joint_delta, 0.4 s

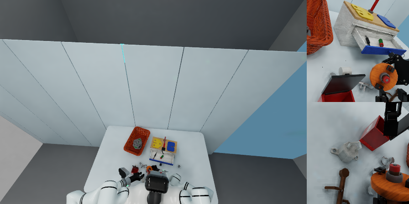R joints 8 110 -147 -92 -166 -30 -229, 250 21 56, 36 57 -74, 84 14 52, 30. L joints 12 -79 152 99 -16 12 -36, 189 110 109, 47 -67 -57, -48 -74 47, 29. Camera -67 14 1340, 68 2 -73, 5 -100 2

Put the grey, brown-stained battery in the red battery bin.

R500500500500500500500471 L465435489483497444502499
